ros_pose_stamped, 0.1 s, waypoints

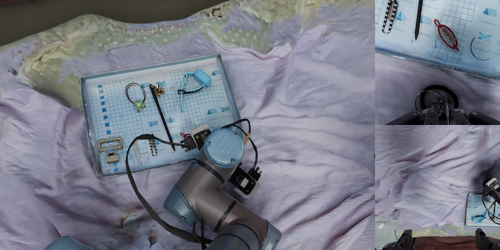R 375 -333 456, 48 2 -88, 0 100 2, 88. L 506 -45 41, 10 2 -100, 26 -97 0, 14. Camera 126 94 1396, 36 -8 -93, -21 -98 0
right_pose: {position: {x: 0.3754, y: -0.3333, z: 0.4557}, orientation: {x: 0.003, y: 0.968, z: 0.011, w: 0.249}}
right_gripper: {position: 0.0876}
left_pose: {position: {x: 0.5056, y: -0.0451, z: 0.0414}, orientation: {x: -0.990, y: -0.130, z: -0.049, w: 0.005}}
left_gripper: {position: 0.0140}

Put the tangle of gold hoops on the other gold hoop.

left_pose: {position: {x: 0.5058, y: -0.0450, z: 0.0394}, orientation: {x: -0.990, y: -0.129, z: -0.049, w: 0.006}}
left_gripper: {position: 0.0003}
